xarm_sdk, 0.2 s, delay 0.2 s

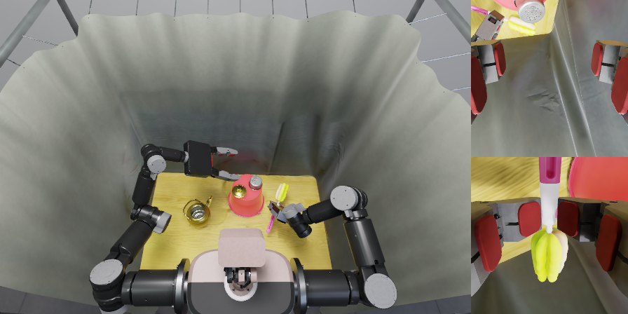R 449 -207 103, 58 10 -81, 30 89 33, 12. L 537 15 382, 21 -77 -60, 97 8 24, 106. Camera -108 10 1445, 55 0 -84, 0 -100 0
right.set_servo_cartesian([448.7, -207.4, 102.5, 157.5, 29.3, 149.7])
right.set_gripper_position(97)
left.set_servo_cartesian([537.0, 15.3, 382.0, 158.0, 49.3, 77.5])
left.set_gripper_position(850)

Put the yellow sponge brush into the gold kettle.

right.set_servo_cartesian([427.9, -185.7, 122.9, 152.0, 30.8, 146.5])
right.set_gripper_position(93)
left.set_servo_cartesian([537.0, 15.2, 382.2, 158.1, 49.3, 77.7])
left.set_gripper_position(849)
